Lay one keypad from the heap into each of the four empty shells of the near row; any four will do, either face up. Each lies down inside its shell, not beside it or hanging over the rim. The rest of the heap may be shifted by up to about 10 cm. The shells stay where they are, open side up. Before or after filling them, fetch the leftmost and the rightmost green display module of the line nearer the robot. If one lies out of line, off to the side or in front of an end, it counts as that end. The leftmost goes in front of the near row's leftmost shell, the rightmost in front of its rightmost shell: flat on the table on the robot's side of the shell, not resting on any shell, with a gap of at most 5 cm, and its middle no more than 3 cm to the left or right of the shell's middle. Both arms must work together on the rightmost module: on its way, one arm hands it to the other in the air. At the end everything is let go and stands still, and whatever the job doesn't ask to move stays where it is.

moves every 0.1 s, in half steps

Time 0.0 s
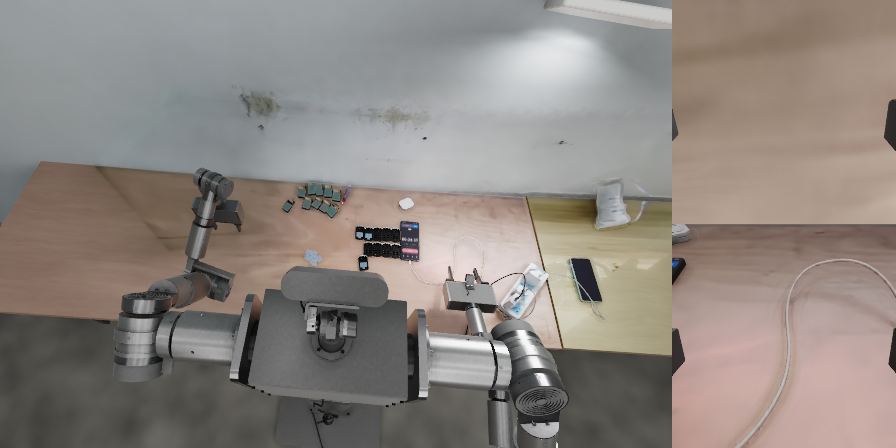C561 R613788366508538592600499491080e609762216 L405787403499600499600501492080e393763346

R489500507498498498500 L508500505500508498500
R479500514494496495500 L517504507498520498500
R451500532487488493500 L532504521496540496500
R428498546483482491500 L549504532495556492500
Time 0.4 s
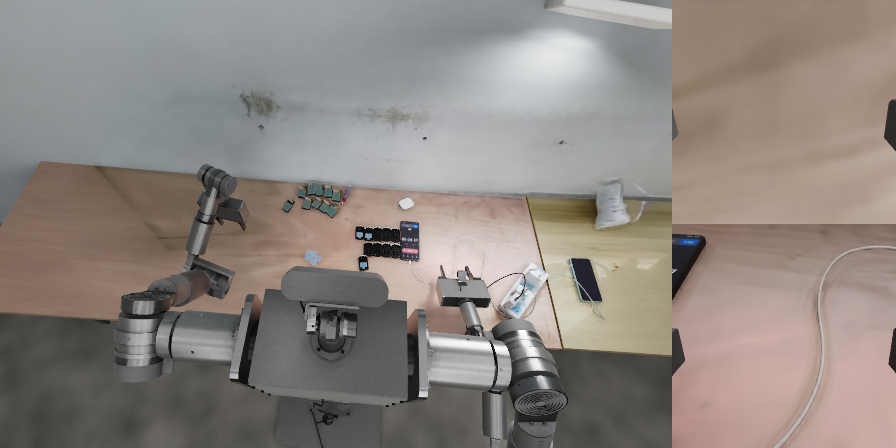C561 R605791370503547588600496499080e607767224 L411788407502600498595497469080e392760349

R411492564483478487500 L558502541497568490500
R398492573481474488500e457568638 L566502549499578490500e472450551
R390488577483470489500 L566502551499580490500e476444554
R390486579485470491500 L560502551501580490500
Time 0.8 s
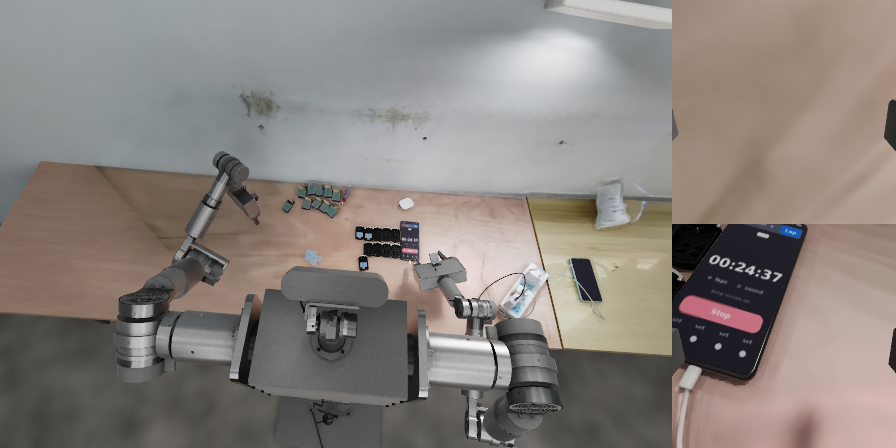C561 R582792382490562578597489522080e600779251 L426788418510599495560490421080e389750359

R392488579485468493500 L564502551503578488500
R390488579485466493500 L566502549503578488500
R392490577487466493500 L568502548505578488500
R390490577488466497500 L568500550507578485500
